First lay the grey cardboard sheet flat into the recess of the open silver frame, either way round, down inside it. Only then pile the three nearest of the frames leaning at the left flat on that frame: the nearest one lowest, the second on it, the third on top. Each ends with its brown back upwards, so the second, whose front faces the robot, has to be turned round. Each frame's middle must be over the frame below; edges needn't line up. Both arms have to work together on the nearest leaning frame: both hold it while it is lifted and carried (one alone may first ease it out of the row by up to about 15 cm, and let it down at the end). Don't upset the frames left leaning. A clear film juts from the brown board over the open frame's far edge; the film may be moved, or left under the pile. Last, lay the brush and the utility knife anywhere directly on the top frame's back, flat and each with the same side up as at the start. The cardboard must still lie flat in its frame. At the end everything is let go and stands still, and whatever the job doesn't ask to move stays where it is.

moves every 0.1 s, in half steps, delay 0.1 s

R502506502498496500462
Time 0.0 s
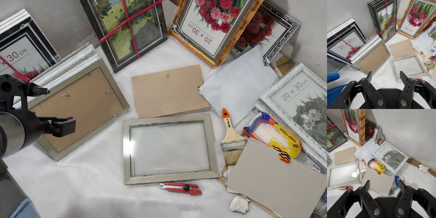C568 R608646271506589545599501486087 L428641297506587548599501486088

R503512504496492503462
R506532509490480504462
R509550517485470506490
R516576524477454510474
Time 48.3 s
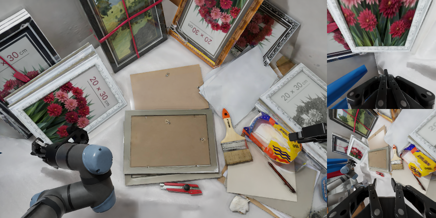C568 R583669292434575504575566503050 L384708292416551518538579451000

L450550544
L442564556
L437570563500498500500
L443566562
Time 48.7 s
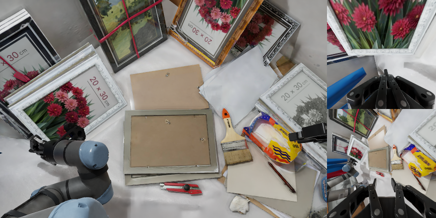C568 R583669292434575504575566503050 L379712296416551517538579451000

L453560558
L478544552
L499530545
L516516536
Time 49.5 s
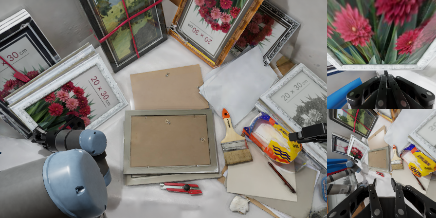C568 R583669292434575504575566503050 L376721306416551516538578451000

L540484512
L552472506500500500530
L563462500500500498530
L573446515496502488530
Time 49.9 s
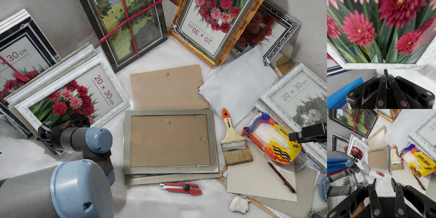C568 R583669292434575504575566503050 L382718307416551516538578451000

L579434528493504479529
L593416552486506464514
L606402570482510452500
L612390591478512441500
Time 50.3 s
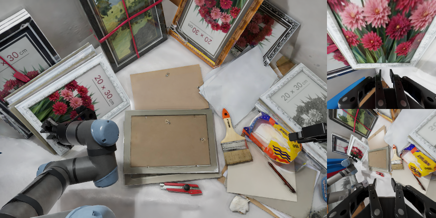C568 R583669292434575504575566503050 L390712311420558516543574448030

L614382605475512433500
L605382627472514426500
L594384645469514420500
L582388661468514416500
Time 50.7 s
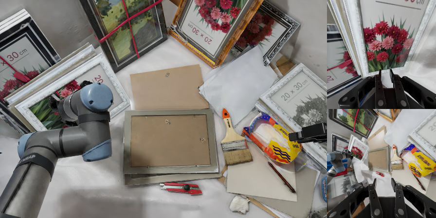C568 R583669292434575504575566503050 L404698326442581512559551437030

L574392672468514414500
L571406679468514414500
L570416683468514416500
L572442673472512426500
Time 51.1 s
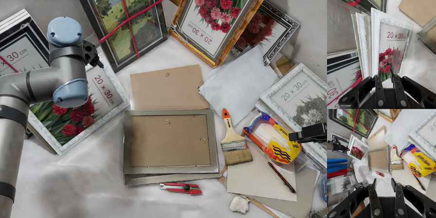C568 R583669292434575504575566503050 L412687345469595503567524429030

L573466665475512433500
L567488641479508447500
L562504622485506458500
L549510591489504469500
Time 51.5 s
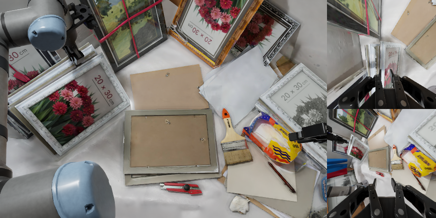C568 R583669292434575504575566503050 L420682365497600493566497425030

L537512569492504477500
L527508544495502485500
L516506526496502490500
L510502513
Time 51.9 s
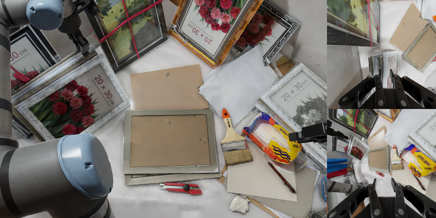C568 R583669292434575504575566503050 L425683375508599489564487424030

L507502507
L505500503
L504500501
hold
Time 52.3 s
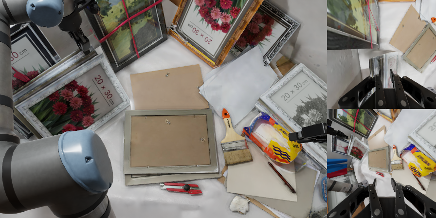C568 R583669292434575504575566503050 L425683375508599489563486424030

hold
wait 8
L507506505
L514512510502498500500
L534526523505496495500
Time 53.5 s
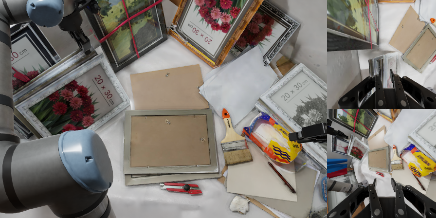C568 R583669292434575504575566503050 L426683375509599489563485424030

L552540534507496493500
L563556539509494491500
L569564542509494491500
L557566529507496493500
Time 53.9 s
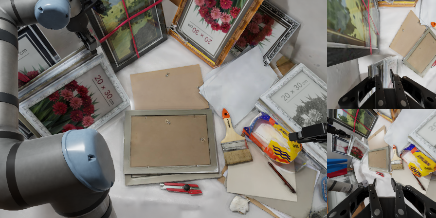C568 R583669292434575504575566503050 L431687379512599491564486425030

L541566518505496495500
L528564508
L518560499
L515550492
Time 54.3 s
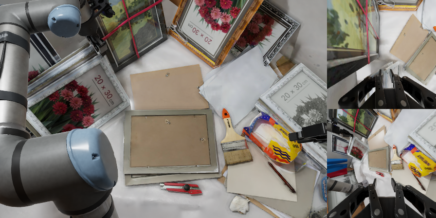C568 R583669292434575504575566503050 L437695382514599494565486425030

L516538485
L521522476
L526504470
L513494457
